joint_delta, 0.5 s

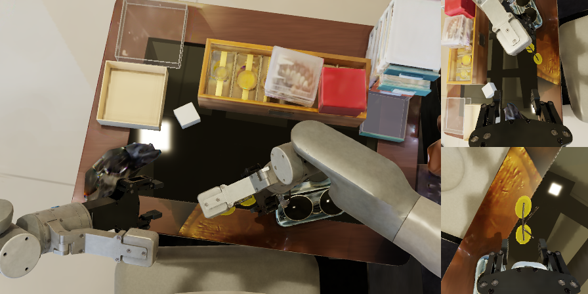R joints 30 32 -70 -90 -23 24 65, 283 -71 57, -11 27 -96, 93 37 -1, 43. L joints -34 78 81 -130 -5 11 -18, 259 98 228, 28 -66 -70, -89 10 -45, 44. Camera 159 -9 1157, 19 0 -98, -2 -100 0

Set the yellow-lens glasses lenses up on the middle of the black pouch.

R493476491547493475474499 L500500500500500500500501
